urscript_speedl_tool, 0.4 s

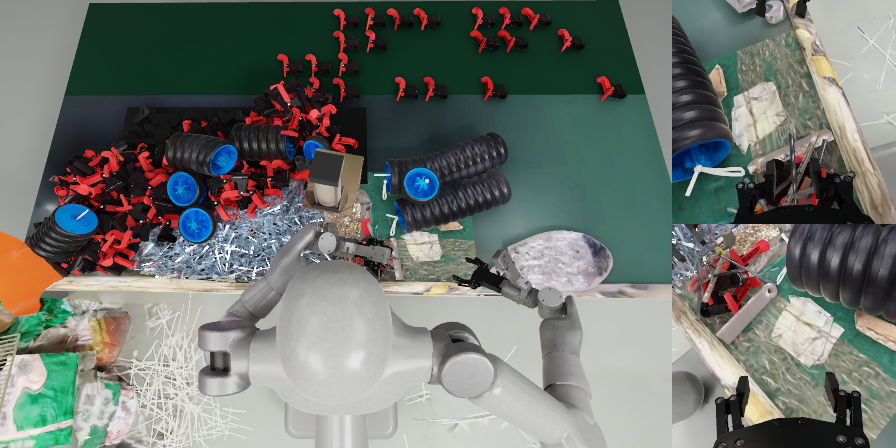R 387 1150 210, -68 56 48, 65 15 74, 71. L 133 1131 252, 76 65 0, -18 21 -96, 32. Camera 1281, -1 95 30, 100 1 0

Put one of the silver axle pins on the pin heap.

speedl(in_tool([0.000, 0.000, 0.000, 0.00, 0.00, 0.00]), a=5) # right
rq_move(0) # right
speedl(in_tool([0.002, 0.001, 0.117, -0.01, 0.01, 0.01]), a=5) # left
rq_move(163) # left
